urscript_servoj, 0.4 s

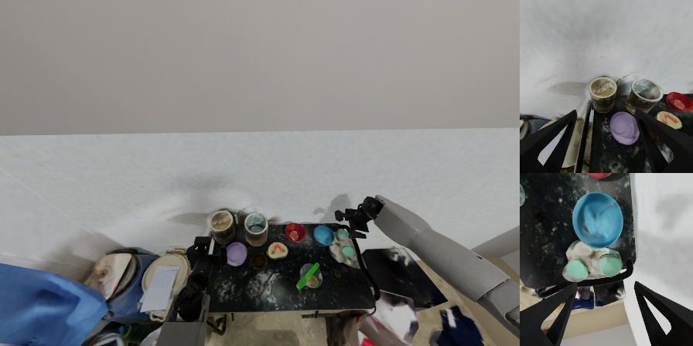R joints -25 -52 40 82 21 -26 68, 573 -384 154, 10 9 -99, 98 -19 8, 89. L joints -31 4 2 -125 4 26 -1, 447 241 267, 93 0 -37, 0 -100 0, 89. Torso joints -88. Base. Camera 157 59 897, 74 0 -67, 0 -100 0
servoj([-0.4339, -0.9024, 0.7052, 1.4389, 0.3609, -0.4520, 1.1885]) # right
rq_move(2) # right
servoj([-0.5371, 0.0652, 0.0325, -2.1810, 0.0702, 0.4568, -0.0102]) # left
rq_move(3) # left
set_torso([-0.088])
set_base([0.000, 0.000, 0.0000])

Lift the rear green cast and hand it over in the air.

servoj([-0.5458, -0.8464, 0.8173, 1.3109, 0.4639, -0.3375, 1.2734]) # right
